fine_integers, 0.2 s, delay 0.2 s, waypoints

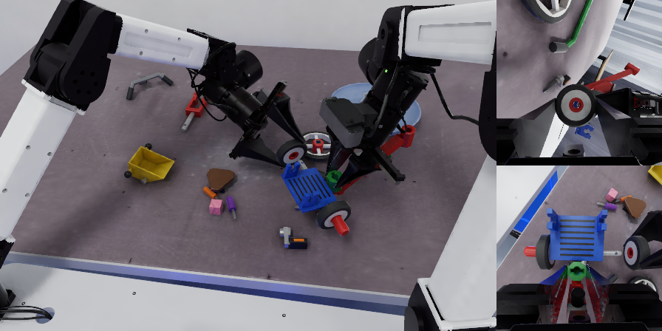R 245 -172 101, -13 37 -92, 84 53 10, 24. L 317 -94 86, -45 -81 -38, 14 -49 86, 56. Camera -250 -122 550, 74 13 -66, 17 -99 -1
24536,-17202,10071,-13384,-24799,-3960,2380,31667,-9360,8564,20009,-1396,-5752,5556

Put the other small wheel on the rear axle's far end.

24449,-17235,10086,-13385,-24776,-3970,1028,31092,-9912,8827,19562,-1496,-5958,4214
